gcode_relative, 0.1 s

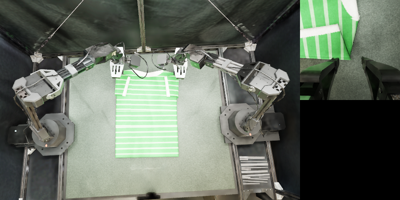R 290 -170 43, 0 6 -100, 100 -9 -1, 40. L 313 126 46, 0 -8 -100, 99 -10 1, 36. Camera -66 -8 996, 21 -1 -98, -5 -100 0

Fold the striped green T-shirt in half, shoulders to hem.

T1 G91 G1 X-0.2 Y0.0 Z-4.3
T2 G91 G1 X0.2 Y-0.3 Z-4.4 A0.0 B0.0 C0.0 S36.5
